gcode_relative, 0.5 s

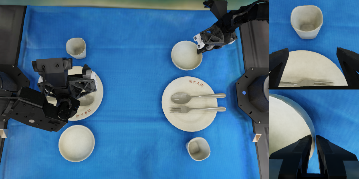R 173 -255 44, -8 29 -95, 30 -91 -30, 5. L 61 187 135, 83 7 -56, 9 -100 0, 66. Camera -137 6 678, 24 -2 -97, 1 -100 2

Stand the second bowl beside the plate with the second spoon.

T1 G91 G1 X1.7 Y0.4 Z1.5 A0.0 B0.1 C-0.4 S24.5
T2 G91 G1 X0.0 Y0.0 Z0.0 A0.0 B0.0 C0.0 S66.8
